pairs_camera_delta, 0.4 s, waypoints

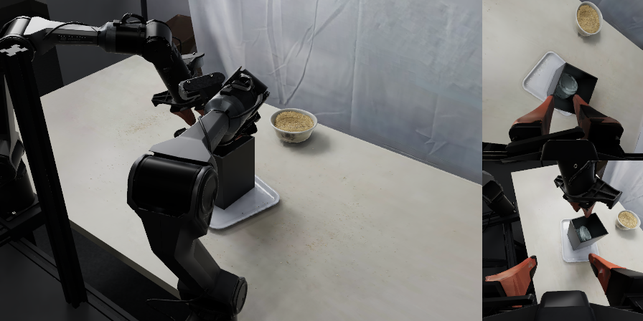R -62 -34 1075, -31 33 89, 84 -35 42, 99. L -89 -92 1243, 33 63 71, 92 -5 -39, 32. Camera 834, -1 -82 -57

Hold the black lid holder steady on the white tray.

R: position x=+0 y=+0 z=+0 rotation rx=+0.1 ry=+0.1 rz=+0.4 grip=+1 | L: position x=-8 y=+16 z=+10 rotation rx=+9.8 ry=+8.2 rz=+15.3
